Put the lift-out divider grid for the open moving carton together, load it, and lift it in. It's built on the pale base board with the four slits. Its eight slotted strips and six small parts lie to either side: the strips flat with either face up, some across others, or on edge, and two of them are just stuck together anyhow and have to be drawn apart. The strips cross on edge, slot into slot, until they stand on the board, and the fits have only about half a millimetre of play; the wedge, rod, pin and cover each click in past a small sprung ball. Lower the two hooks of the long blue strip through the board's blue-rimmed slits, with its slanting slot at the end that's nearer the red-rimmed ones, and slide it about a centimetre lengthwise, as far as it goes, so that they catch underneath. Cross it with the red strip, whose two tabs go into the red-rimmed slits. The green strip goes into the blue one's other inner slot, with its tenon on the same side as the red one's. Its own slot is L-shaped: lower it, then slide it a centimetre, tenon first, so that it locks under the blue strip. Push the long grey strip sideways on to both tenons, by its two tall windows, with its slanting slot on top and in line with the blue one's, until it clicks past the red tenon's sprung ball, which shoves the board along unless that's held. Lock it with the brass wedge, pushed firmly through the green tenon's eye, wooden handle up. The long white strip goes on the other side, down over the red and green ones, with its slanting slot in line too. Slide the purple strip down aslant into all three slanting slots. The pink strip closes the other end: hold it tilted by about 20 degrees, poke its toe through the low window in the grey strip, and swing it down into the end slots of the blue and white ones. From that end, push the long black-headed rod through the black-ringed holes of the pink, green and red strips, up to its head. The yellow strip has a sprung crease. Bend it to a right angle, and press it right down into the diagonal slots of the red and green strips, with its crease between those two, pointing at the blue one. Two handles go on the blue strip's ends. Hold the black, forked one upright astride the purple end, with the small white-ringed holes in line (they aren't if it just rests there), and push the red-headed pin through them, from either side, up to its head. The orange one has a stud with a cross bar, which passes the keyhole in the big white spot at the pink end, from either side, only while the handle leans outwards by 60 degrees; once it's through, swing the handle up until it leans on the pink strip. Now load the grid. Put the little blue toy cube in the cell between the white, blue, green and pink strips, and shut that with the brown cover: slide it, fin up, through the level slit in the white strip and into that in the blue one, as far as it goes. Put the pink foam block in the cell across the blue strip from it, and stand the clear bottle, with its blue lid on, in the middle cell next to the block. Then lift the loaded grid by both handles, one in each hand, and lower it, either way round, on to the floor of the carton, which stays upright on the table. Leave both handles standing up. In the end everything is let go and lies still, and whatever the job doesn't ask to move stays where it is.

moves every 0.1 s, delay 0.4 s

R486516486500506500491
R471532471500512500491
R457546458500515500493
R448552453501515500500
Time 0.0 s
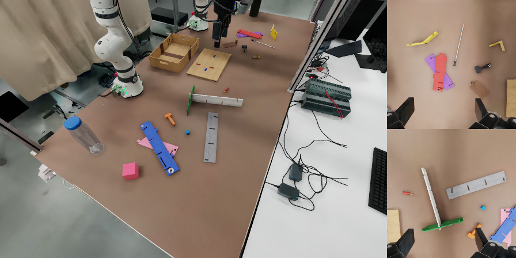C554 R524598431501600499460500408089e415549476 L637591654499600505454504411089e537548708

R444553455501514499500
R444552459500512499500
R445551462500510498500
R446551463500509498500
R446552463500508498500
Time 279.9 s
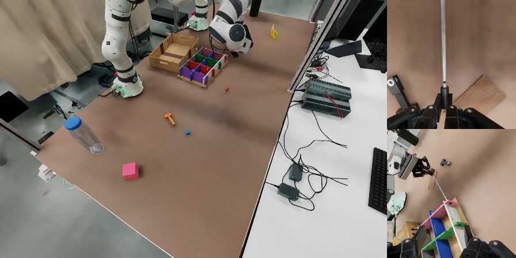C554 R554652515512564576540567437060e438561488 L585701627500600501411500546011e534551692

L511500494499503500490
L508500497
L506499498
L506498499
L506498499
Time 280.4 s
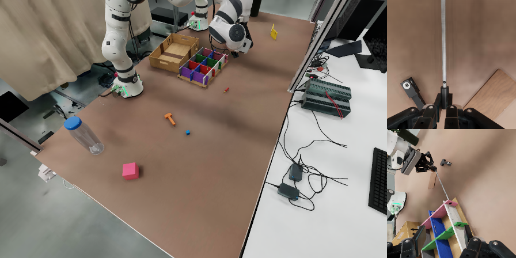C554 R554651515512564576540567437060e438561488 L591701625500600501415500553011e537553689

L506498499
L505499500
L503500500
hold
hold
L498500499
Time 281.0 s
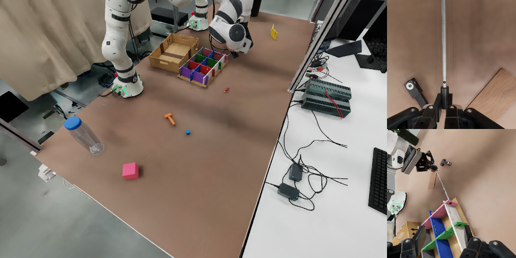C554 R554651515512564576540567437060e438561488 L593701624501600501416500554011e538554689

hold
hold
hold
hold
L499499498
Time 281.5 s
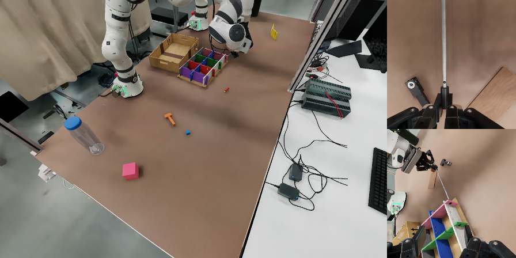C554 R554651515512564576540567437060e438561488 L593701624500600501416500554011e539554689

L497499496
L496499494
L495500493
L495500493
L494500493
L495500494
L496501495
L497501497
L497501497
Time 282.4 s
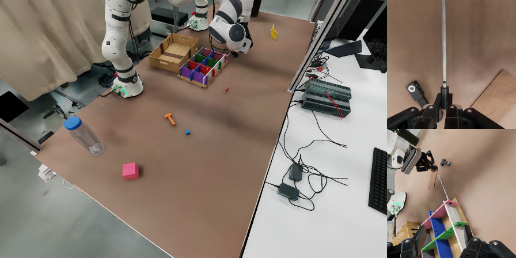C554 R554651515512564576540567437060e438561488 L592701623500600500416500555011e538554689

L497501497
L497500497
L498500498
hold
hold
hold
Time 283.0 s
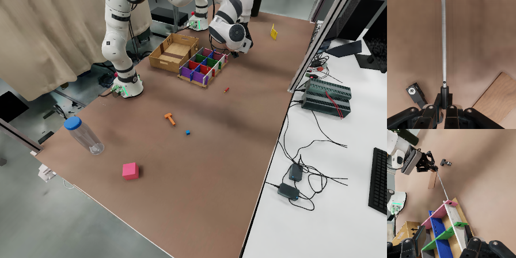C554 R554651515512564576540567437060e438561488 L591701622500600500416500555011e538554689

L502500502
L502500501
hold
hold
hold
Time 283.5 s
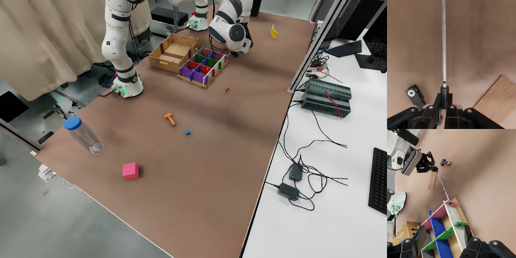C554 R554651515512564576540567437060e438561488 L591701621500600500416500554011e538554688

hold
L499500499
hold
L498500498
L498500498
L498500498
L498500498
L498500497
L498500497
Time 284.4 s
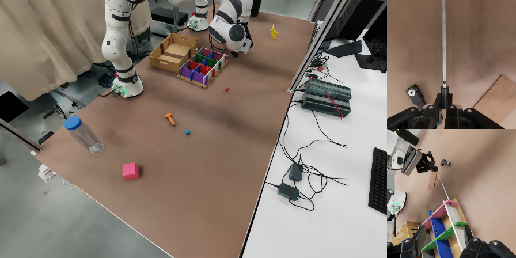C554 R554651515512564576540567437060e438561488 L591701621500600501416500554011e538554688

L498500497
L498500497
L497500496
L496500494
L495501493
